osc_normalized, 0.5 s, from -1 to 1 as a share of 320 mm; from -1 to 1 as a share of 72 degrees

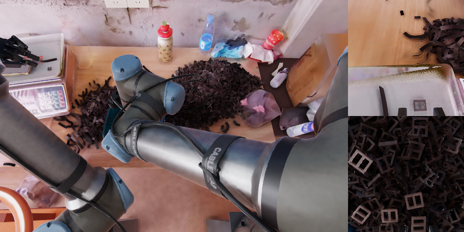R 332 109 61, -21 -2 -98, 75 -65 -15, 21. L 599 532 152, 5 -71 -71, -100 -8 1, 27. Camera 75 1 750, 44 -1 -90, 0 -100 1

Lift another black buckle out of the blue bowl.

[0.000, -0.002, 0.000, -0.006, 0.000, -0.001, 1.00, 0.000, 0.000, 0.000, 0.000, 0.000, 0.000, 0.39]
